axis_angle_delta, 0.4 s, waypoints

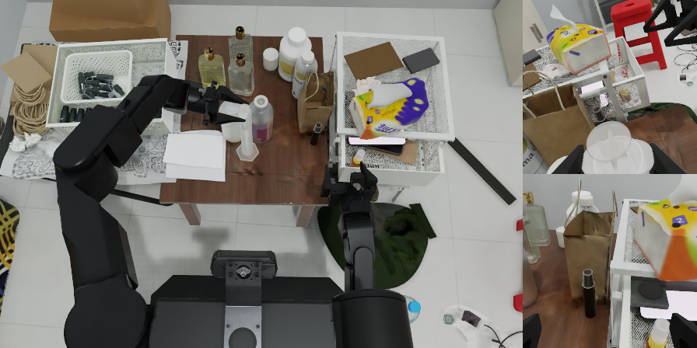R 404 -236 206, 98 8 -17, 8 -100 1, 84. L 534 19 255, -12 -97 -23, -95 18 -26, 40. Camera -17 -23 1233, 36 -1 -93, 0 -100 1

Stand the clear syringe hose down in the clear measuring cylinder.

right position: 0.1 0.1 0.0; rotation: 0.58 0.03 0.81 0.3; gripper: 8.4
left position: 0.1 -0.2 -0.6; rotation: 0.84 0.53 0.15 0.7; gripper: 2.1
